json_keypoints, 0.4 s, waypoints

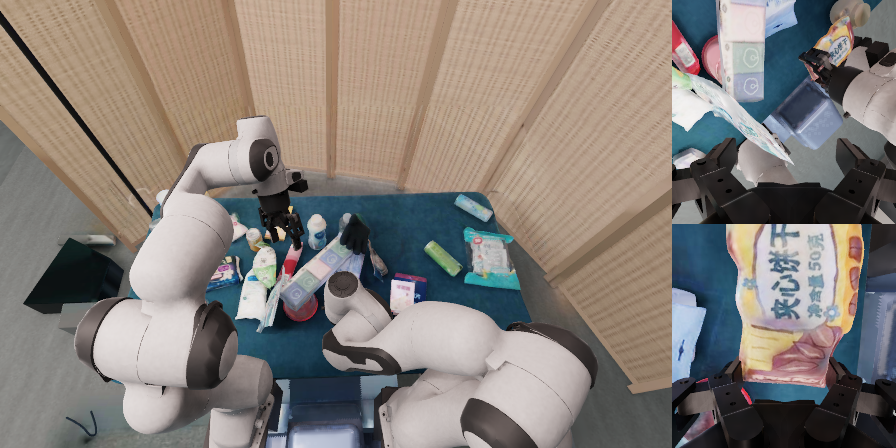R 208 -24 130, 1 -1 -100, -99 -11 0, 67. L 341 138 380, -50 -22 -84, -46 -76 47, 85. Camera -112 -15 1210, 53 3 -84, 8 -100 2
{"right": {"points": [207.7, -22.3, 250.3, 251.7, -18.8, 130.5, 165.2, -28.7, 130.1]}, "left": {"points": [400.6, 164.3, 480.8, 317.2, 98.1, 404.4, 365.0, 177.7, 355.4]}}

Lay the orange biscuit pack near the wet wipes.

{"right": {"points": [197.4, -14.6, 167.9, 232.6, -10.5, 48.0, 163.4, -18.5, 47.7]}, "left": {"points": [400.3, 164.1, 481.1, 317.1, 98.3, 404.4, 365.4, 177.7, 355.6]}}
